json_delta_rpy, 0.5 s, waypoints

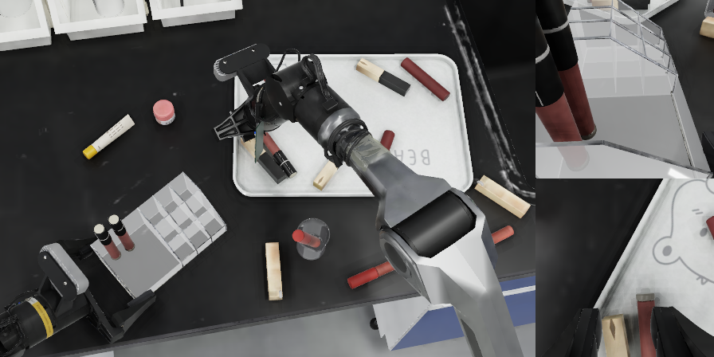R 509 -56 56, 35 22 -91, 38 -92 -7, 29. L 312 167 27, 47 -78 -41, -85 -52 1, 93. Camera 0 8 968, 41 -7 -91, -17 -99 0

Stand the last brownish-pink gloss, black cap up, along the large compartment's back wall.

{"right": {"position": {"x": 16.1, "y": -9.9, "z": -0.2}, "rotation": {"roll": -3.0, "pitch": -4.7, "yaw": 1.3}}, "left": {"position": {"x": 0.0, "y": 0.0, "z": 0.1}, "rotation": {"roll": 0.0, "pitch": 0.0, "yaw": 0.1}, "grip": 0.84}}
